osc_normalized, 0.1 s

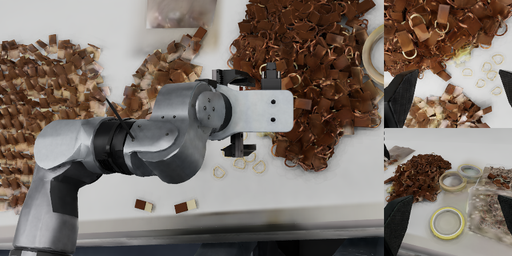R 160 -283 189, 89 36 -27, 35 -93 -6, 82. L 272 -20 109, 16 -10 -98, -99 -1 -16, 79. Camera 152 -216 707, 15 43 -89, 7 -90 -42

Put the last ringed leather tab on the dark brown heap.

[0.000, 0.000, 0.000, 0.000, 0.000, 0.000, -1.00, 0.000, 0.000, 0.000, 0.000, 0.000, 0.000, -0.95]
